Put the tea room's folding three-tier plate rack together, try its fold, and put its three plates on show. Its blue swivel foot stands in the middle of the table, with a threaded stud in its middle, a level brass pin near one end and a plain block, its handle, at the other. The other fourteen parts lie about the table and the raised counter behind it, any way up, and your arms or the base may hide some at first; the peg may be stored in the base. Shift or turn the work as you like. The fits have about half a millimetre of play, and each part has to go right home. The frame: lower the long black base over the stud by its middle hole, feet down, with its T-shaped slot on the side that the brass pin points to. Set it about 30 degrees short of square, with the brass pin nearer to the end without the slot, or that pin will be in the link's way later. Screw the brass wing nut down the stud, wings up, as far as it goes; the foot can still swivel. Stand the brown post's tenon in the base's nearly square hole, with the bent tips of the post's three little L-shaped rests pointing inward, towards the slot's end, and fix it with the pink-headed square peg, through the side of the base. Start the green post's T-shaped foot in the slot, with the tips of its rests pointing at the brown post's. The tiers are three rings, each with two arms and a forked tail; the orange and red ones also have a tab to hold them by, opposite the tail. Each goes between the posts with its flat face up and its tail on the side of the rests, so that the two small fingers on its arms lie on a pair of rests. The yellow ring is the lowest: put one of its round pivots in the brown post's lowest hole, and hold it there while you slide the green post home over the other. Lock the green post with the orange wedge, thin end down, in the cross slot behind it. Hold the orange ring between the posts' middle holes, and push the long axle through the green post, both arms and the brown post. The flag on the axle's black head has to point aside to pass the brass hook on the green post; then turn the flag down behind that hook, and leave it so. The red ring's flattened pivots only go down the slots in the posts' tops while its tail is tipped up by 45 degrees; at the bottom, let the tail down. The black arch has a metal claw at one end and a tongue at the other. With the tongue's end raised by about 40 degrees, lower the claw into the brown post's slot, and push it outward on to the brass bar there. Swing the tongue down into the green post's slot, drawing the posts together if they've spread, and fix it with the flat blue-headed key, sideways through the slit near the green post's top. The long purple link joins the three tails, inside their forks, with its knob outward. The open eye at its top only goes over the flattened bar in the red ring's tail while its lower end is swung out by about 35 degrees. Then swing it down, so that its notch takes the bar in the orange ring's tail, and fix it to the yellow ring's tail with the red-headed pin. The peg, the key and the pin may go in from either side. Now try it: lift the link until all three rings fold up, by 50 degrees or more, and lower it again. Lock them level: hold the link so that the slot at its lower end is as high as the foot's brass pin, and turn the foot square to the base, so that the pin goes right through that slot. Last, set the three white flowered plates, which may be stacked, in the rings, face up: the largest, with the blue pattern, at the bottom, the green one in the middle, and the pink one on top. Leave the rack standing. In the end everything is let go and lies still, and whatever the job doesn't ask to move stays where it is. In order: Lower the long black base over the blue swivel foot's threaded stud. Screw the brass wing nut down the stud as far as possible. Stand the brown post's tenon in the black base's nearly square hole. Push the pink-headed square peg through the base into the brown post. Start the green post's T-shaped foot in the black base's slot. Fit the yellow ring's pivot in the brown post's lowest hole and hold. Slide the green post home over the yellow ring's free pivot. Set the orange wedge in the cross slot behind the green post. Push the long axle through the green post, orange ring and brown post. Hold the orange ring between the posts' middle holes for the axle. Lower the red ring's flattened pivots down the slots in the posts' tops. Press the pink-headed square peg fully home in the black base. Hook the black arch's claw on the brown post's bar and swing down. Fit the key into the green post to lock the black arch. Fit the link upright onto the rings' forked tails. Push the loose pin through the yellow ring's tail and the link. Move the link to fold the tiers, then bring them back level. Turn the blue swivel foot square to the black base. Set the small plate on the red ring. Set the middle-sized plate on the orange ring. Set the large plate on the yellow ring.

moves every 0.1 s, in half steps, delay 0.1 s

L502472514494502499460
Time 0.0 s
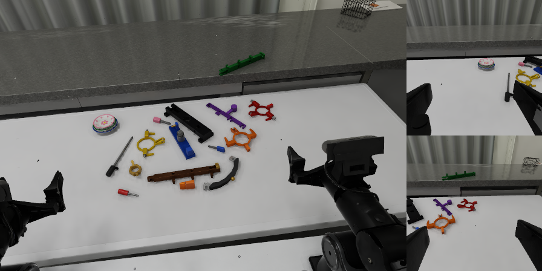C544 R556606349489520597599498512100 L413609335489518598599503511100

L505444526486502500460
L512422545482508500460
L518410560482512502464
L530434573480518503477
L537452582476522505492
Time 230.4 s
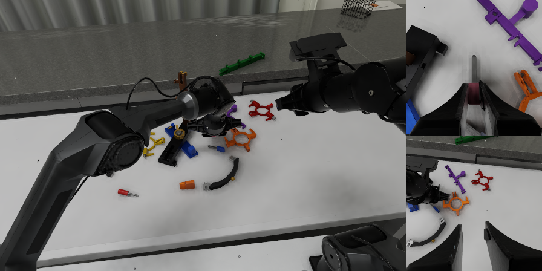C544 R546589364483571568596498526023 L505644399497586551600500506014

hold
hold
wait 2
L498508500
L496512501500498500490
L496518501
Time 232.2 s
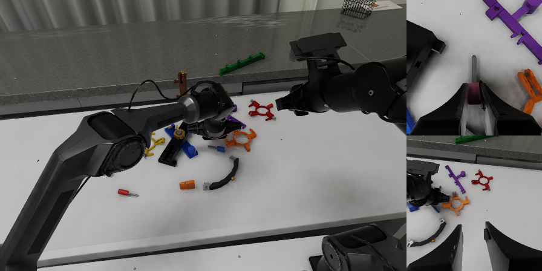C544 R546589364483571568596498526023 L505647400497586552600499506014

hold
hold
L500500500498500500514
L500500500498500500512
L500498500500500500509
hold
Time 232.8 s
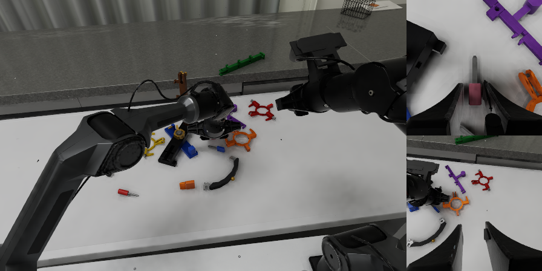C544 R546589364483571568596498526023 L505647400497586552600499506025

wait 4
L501486494
L502472488
L499450478
L498432470
L484432456
L467440448496500502500
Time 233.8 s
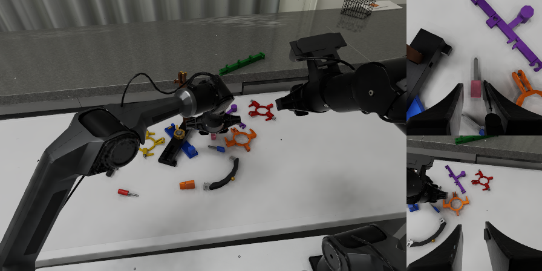C544 R546589364483571568596498526023 L504637397498585552600498507025

L461456451
L453464450
L447472446
L449476450496498501500
L447480452
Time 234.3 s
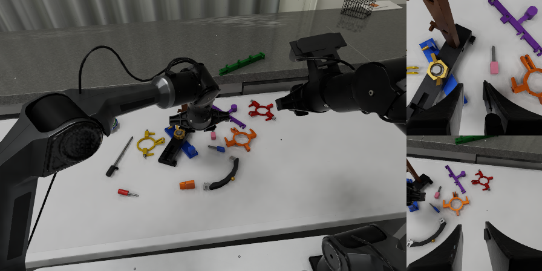C544 R546589364483571568596498526023 L493627386496586550600500508025

L441484453
L440490453498498500500
R486526504497502510500 L437490462
R473552508497504521500 L432490471
R461572511495506527500 L428490473
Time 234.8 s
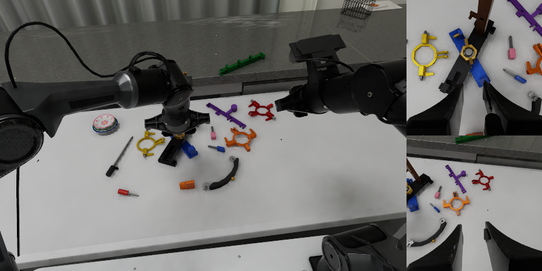C544 R545592364481571568597501526023 L481620377497587550600498510025

R469554510497504523500 L449500482
R456542518501502524500 L449502482497504504500
R443536528504500528500 L443502481494504503500
R432540533504498534500 L432498476494504503500
R429532542506500531500 L428496477496504502500
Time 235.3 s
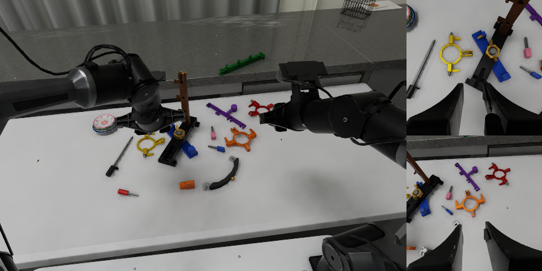C544 R537603367471568567596516524023 L469614373497586551600498509025

R428520548508500527500 L430498477496506502500
R426512552511502523500 L432500476496506502500
R448502537510502517500 L458510485494506503500
R453502540509504511500 L458510485496506502500
R448504547511504507500 L451508482496506502500
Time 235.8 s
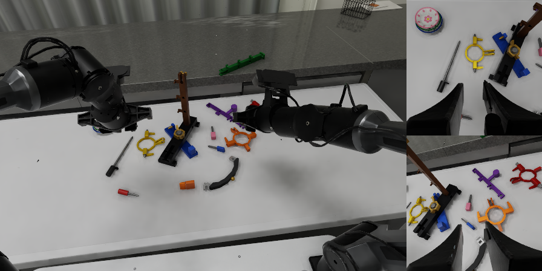C544 R524610376462562568592530525023 L454607368498586552600498508025

R437504557513506506500 L441504479498506500500
R453490544515506504500 L460510487
R459496544516510498500 L462512487498506502500
R455510544515510492500 L458508483500506502500
R448520549516510486500 L447504479502508502500
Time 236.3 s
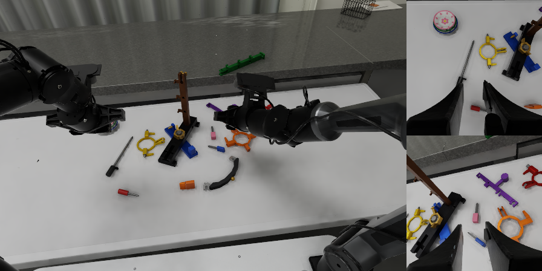C544 R514616385465560572593530520023 L442602362499584554600497506025

R462506535513506490500 L466510490500506502500
R469510526513508488500 L468508488502508502500
R470520520512510484500 L462506485504508503500
R470526518512510480500 L455502482506508503500
R476510513510506487500 L471508492504508501500
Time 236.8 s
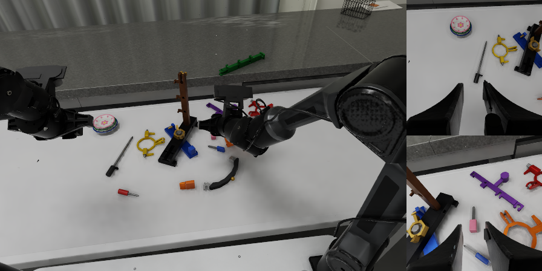C544 R509627392480561577598517512023 L430597355499580560600499502025

R481502509511502491500 L479510497504508503500
R483498506511500493500 L484512500504506503500
R482498504511500493500 L486512504504506503500
R482494502509500495500 L489512507504506503500
R482488504510498497500 L494514513
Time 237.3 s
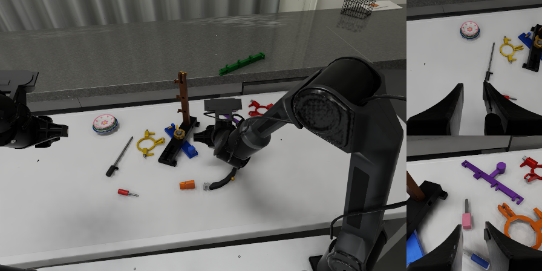C544 R508636393492561578600505507023 L423594349498576565600503499025

R482482504510498499500 L496514517502504500500
R480478505510496501500 L499514520
R480476505508496501500 L499516520500504500500
R480478505508496501500 L499516520
R480476505508496501500 L499516520500502498500
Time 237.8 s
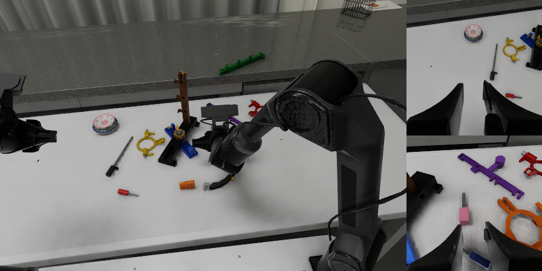C544 R508641393497562579600499505023 L419592346497572569600507497025

R480472505510496503500 L503518526
R480466505509496505500 L508522527
R480462505509494505500 L510522531496502497500
R480460505509494505500 L510522531495502495500
R482460504509494505500 L508522531495500495500
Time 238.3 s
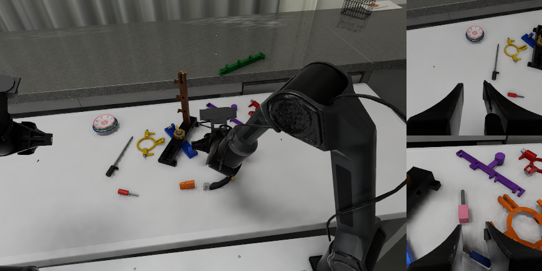C544 R508642393498562579600498504023 L419592345497572570600507497025

R480460505509494507500 L508522531495500495500
R484464504509494507500 L508516527
R488470504507496505500 L505516522
R492482503 L504512512
R496492501 L501506506
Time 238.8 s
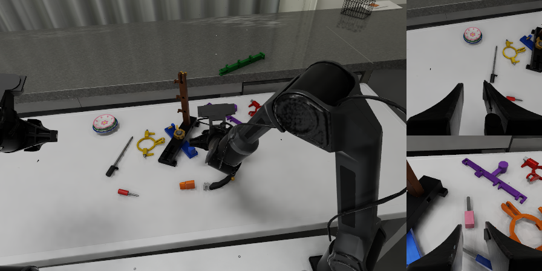C544 R506639393496559581600499506023 L420593348499572570600505496025

R498496500
hold
hold
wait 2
R500510512
R499518522
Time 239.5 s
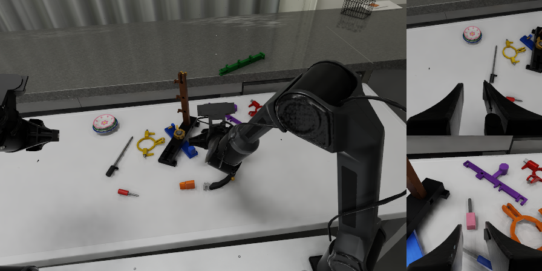C544 R506638393495558581600500507023 L420594349499572569600505497025

R497526527
R503532526
R507532521
R506528517
R506526515
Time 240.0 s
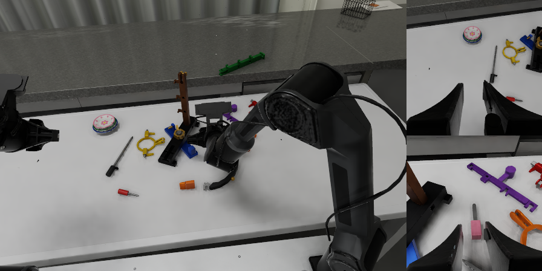C544 R504640398494557582600500508023 L420594349499572569600505496025

R506524513
R506524515
R506524513
R507520507
R508516503
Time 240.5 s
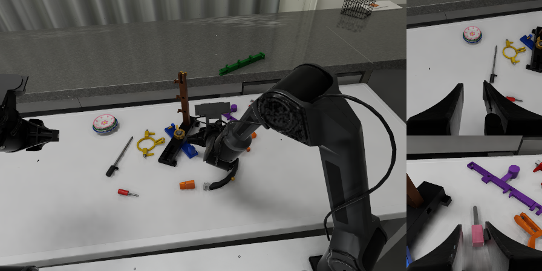C544 R504642400494557582600500508023 L420594349499572569600505496025

R508514501
R508514501
R508514501
R506512501
R504508499
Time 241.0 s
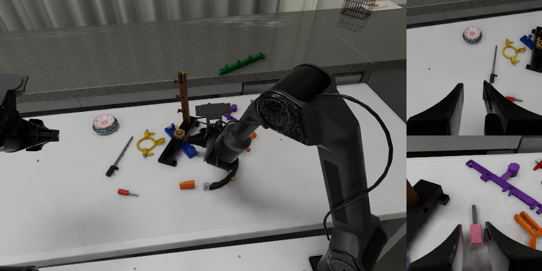C544 R504644400494558581600500507023 L420594349499572569600505496025

R502504500
hold
hold
R500500500500502500478
R500500500500502500478
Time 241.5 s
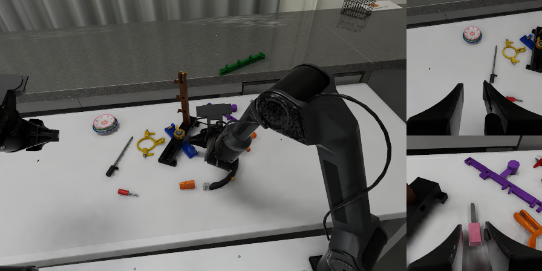C544 R505644400494558581600500507013 L420594349499572569600505496025

R500500500500502500488
R500500498500500498488
R500500498502500498488
hold
hold
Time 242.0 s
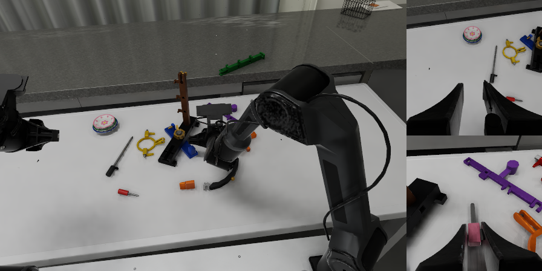C544 R505644401495558581600500506013 L420594349499572569600505496025

hold
hold
hold
hold
R502476500 L520516512492498487500
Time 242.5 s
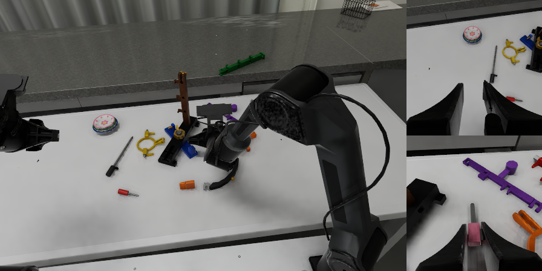C544 R505644401496558581600500506013 L420594349499572569600505496025

R502454502 L540534525485496476500
R501428506502496500490 L552544532478494467500
R496410513506490503490 L557544535477492463500
R491426511506490503490 L544528525486494472500
R489442522512480502490 L547528524486492470500
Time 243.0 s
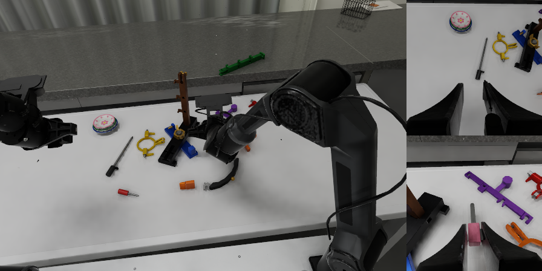C544 R505635401495557582600497508013 L427602354509581558599488501025

R485452528518468502490 L556530525483492466500
R481464525518458500490 L566536528477490463500
R477476513516454498490 L570538527475488461500
R478490499508452497490 L572536525475486459500
R479498491504454498490 L574534525475486459500
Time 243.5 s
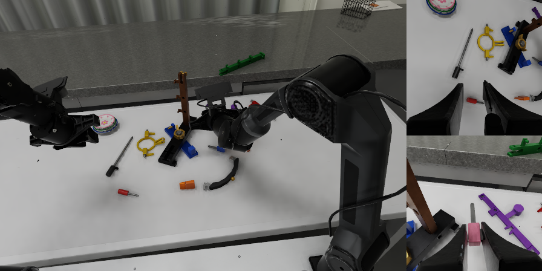C544 R502629406476549584595495531013 L437610361523585547594469511025

R484504486502454498490 L578530522473486459500
R488508485502456498490 L581528522472486457500
R494512489500458498490 L585524519472486457500
R499516490500458498490 L589522517470486457500
R503518494500458500490 L593518514470486457500
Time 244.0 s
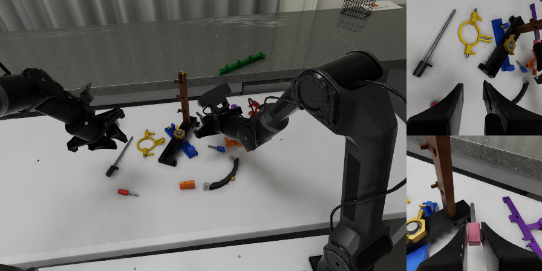C544 R499633403449550570577491563013 L451620369541585534581449528025

R504518498500458502490 L596514512468486456500
R502506502501472504490 L573500501478492467500
R507500509501474508490 L574494498478492467500
R512498515504472512490 L585494501477492463500
R512496517502478512490 L576488494480494466500
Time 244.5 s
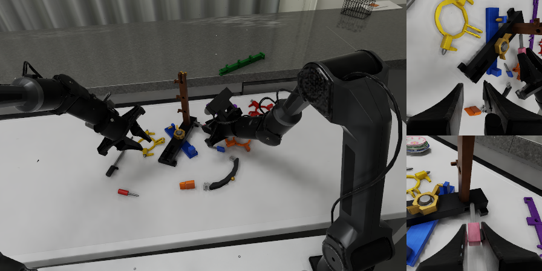C544 R499637401434551555559491580013 L462627374552581526570442542025

R515502508497478510490 L580486494477496465500
R517504504495478511490 L580480496479496464500
R519506504495478509490 L584478495479498462500
R511504507495484509490 L579472488481500464500
R503500510495492507490 L570464483484502468500
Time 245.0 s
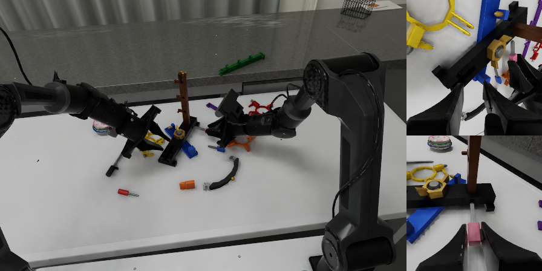C544 R501641400421549536539495592013 L474634380562575522556438555025

R500496512495498507490 L564456480486504470500
R502494514495502507490 L559452476488504471500
R502492516495504507490 L555450473488506473500
R504492518497504506490 L553448471488508473500
R504492518497504506490 L551446471490508473500
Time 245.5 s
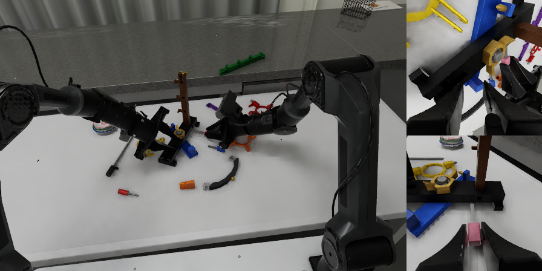C544 R499642399418550530532497595013 L480637382566573520550438560025

R504492518497506506490 L551444471490508473500
R504492518497506506490 L550442469490508473500
R507490519497508506490 L546440468493508475500
R507488519497508506490 L540440465493510477500
R507488519499510506490 L536442463493510479500
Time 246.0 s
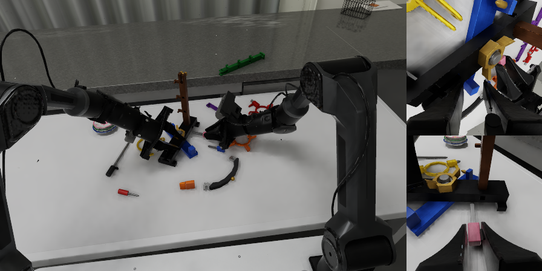C544 R499643399417550526529498596013 L482637383568570520547437562025

R507488519499510506490 L534442463493510481500
R506490517499510506490 L536442463493510481500
R506492513499508504490 L534440463493510481500
R503494508 L530444466495510480500
R500496502 L522458471494508485500
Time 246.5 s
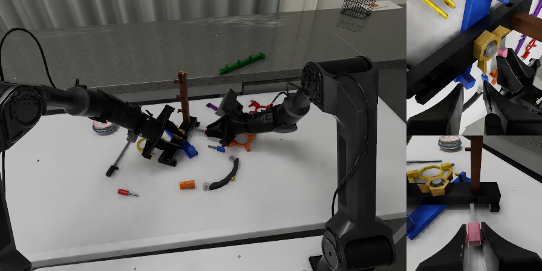C544 R500642401418548530534500594013 L485633382571567519545435561025

L515476478495506491500
L508492483495506495500
L503498490
L499500496
hold
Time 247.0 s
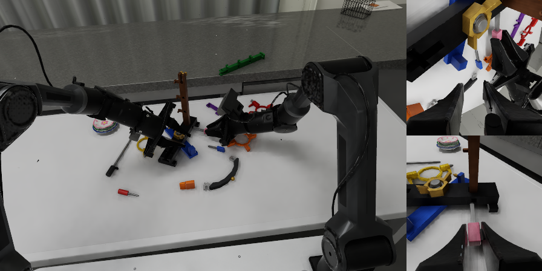C544 R500642401418548530534500594013 L487630379575565515544435561025

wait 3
R500498500
R500498502
hold
R502496502
R502496504
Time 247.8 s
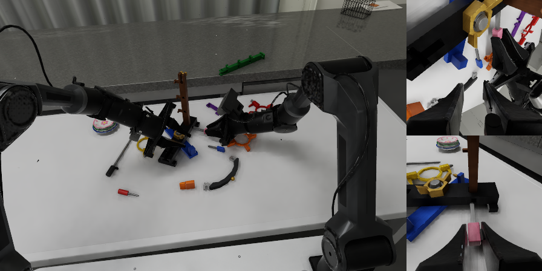C544 R500642401418548530534501594013 L487630379575564514544435561025

R501496504
R501496504
R502496504
R502496504
R502496504
R502496504
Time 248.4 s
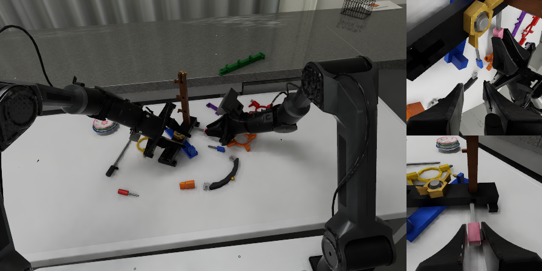C544 R500641402417548530534501594013 L487630379575565514544435562025

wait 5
R498500500
hold
R496500501
R494500501
R492502501
R490502501
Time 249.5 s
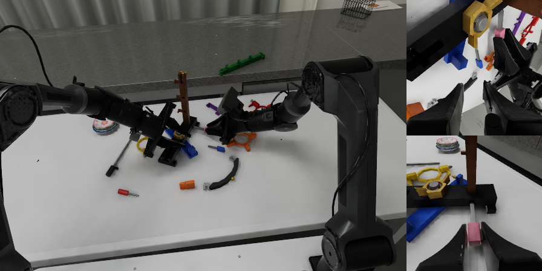C544 R500641402417548530534500594013 L487630379575564514544435561025

R490502501
R490502501
R488504502
R484504502
R488504502
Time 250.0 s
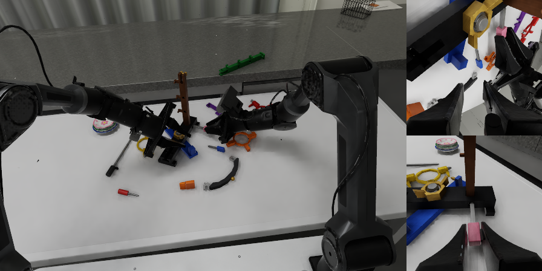C544 R499640403418548530534499594013 L487630379575564514544435561025

R490506499
R490506499
R490506499
R490506499
R490506499
R492506499
R494506499
R498506498
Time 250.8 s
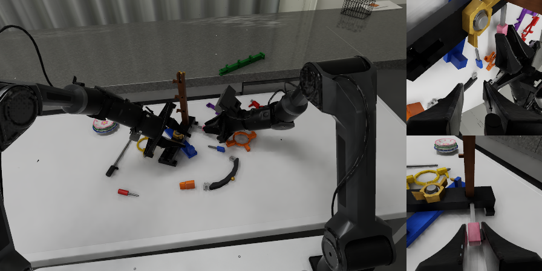C544 R498640403418548531535499594013 L487630379575564514544435561025

R498504496
hold
hold
R504500501
R504500501
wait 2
R502502504500496502490
R505502507500492502490
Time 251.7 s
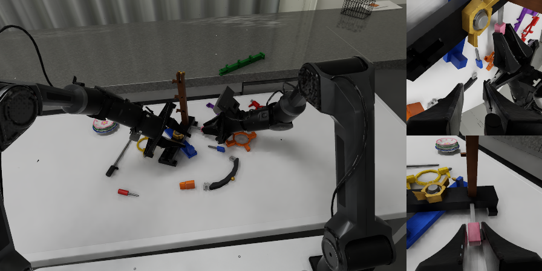C544 R497641403418548530534500594013 L487630379575564514544435561025

R505502505500492502490
R504500501500494502490
R500498500
R494498501
R494498501
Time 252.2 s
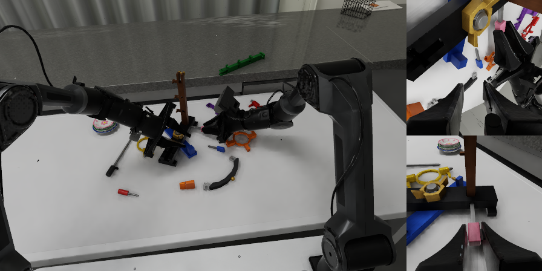C544 R497641404416547527531500595013 L487630379575564514544435561025

R496498501
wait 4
R496498501
R494500501
R494500501
R494500501
R496500501
hold
R496500501
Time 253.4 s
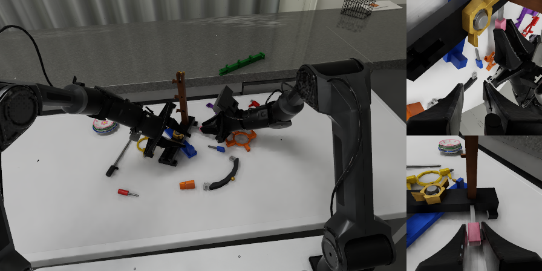C544 R496641404416547527530500595013 L487630379575564514544435561025

R494500501
R494500501
R494500503
R494500503
R494500501
R492500503
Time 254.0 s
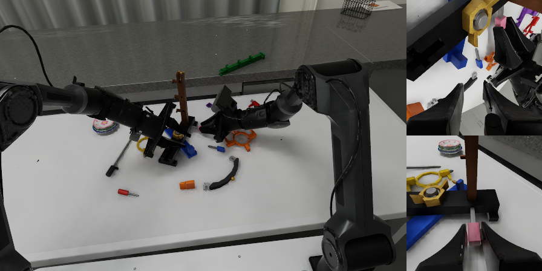C544 R495641404416547527531500595013 L487630379575564514544435561025

R490500503
R492500503
R496500501
hold
hold
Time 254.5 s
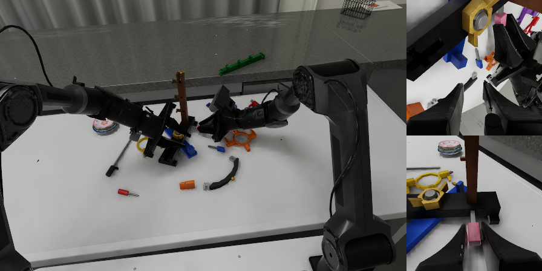C544 R494641405416547527531500595013 L487630379575564514544435561025

R490500503
R484498504
R482498504
R483498506
R483498506
R483498506
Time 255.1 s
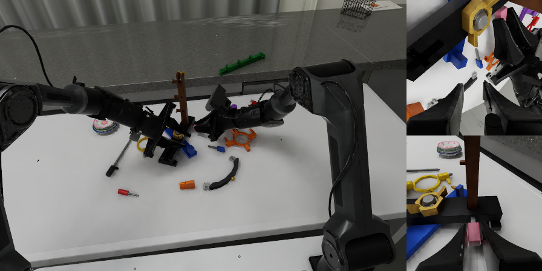C544 R491641406416547527531500595013 L487630379575564514544435561025

R486500504
R492500503
R496500501
R496500501
hold
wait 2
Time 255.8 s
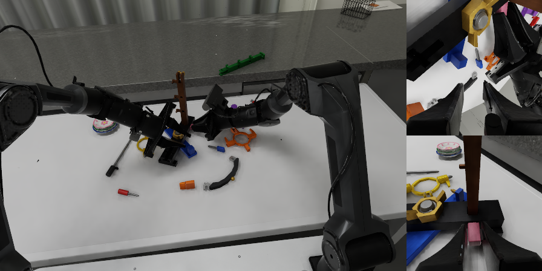C544 R489641406416547527531500595013 L487630379575564514544435561025

hold
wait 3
R500500500500498500514 L473494491507500511500
R500500500500500500512 L444486485515502522500
R500500500500500500508 L435486482517504524500
L425486481520504528500
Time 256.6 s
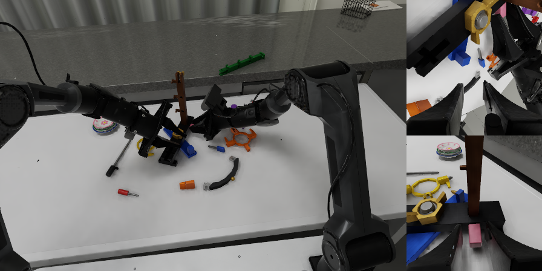C544 R488641406416547527531500595024 L481627377571568516550434556025

R506500501 L421486478522504531500
R504500501 L433492484520502528500
L431490485522504529500
L425488481524504533500
L438494488520502528500
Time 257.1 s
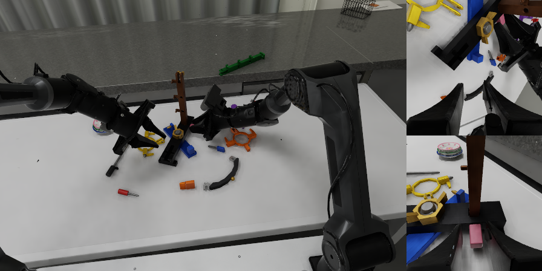C544 R488641406416547527531500595024 L470623372562576521562436546025

R516494498 L432492489522502529500
R529486494 L426490485524504533500
R528488494 L439494494522502527500
R538472495502502502500 L436492492524504529500
R548460494502502504500 L430490489524504533500
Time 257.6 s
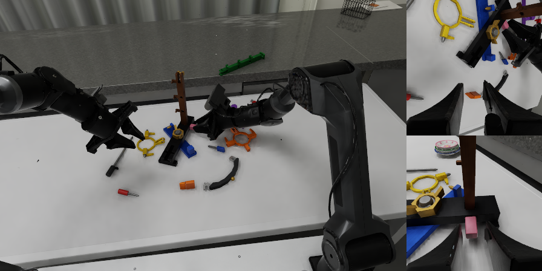C544 R492641406417548528532500595024 L459617367551581528575442533025

R551450518507510509500 L428486487527506535500
R544448543510516515500 L430486489527506535500
R535452554510518515500 L437492494524506531500
R533448564512522517500 L441492496522506531500
R536442572514524518500 L441492498522506533500
